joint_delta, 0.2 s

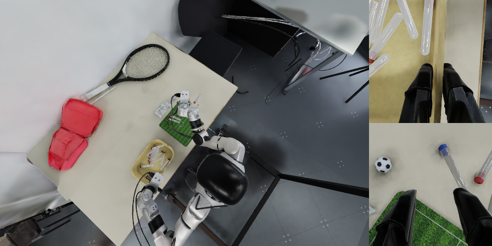R joints -65 5 -48 8 21 66 -69, 369 -243 59, 34 -50 -79, -83 -56 0, 40. L joints -3 82 -5 -15 -23 7 -61, 210 190 50, 12 -54 -83, -99 -8 -9, 5. Camera 162 23 880, 15 -19 -97, -79 -61 0

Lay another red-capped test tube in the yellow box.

R485470420539473366434501 L500500500500500500500495
